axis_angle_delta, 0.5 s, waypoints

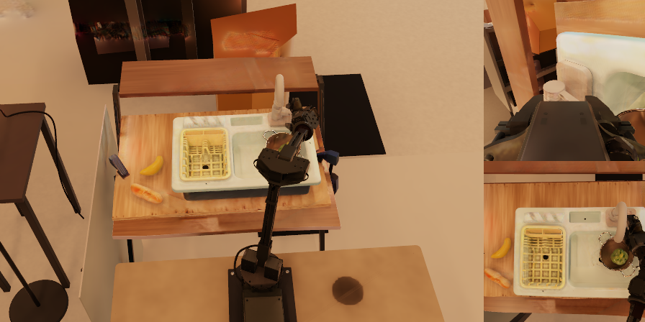R 432 -110 98, 74 17 -65, -67 6 -74, 43. Camera -623 79 1166, 64 -3 -76, -5 -100 0

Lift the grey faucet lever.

position: 1.2 -0.3 1.8; rotation: -0.02 1.00 0.00 10.4; gripper: 4.2
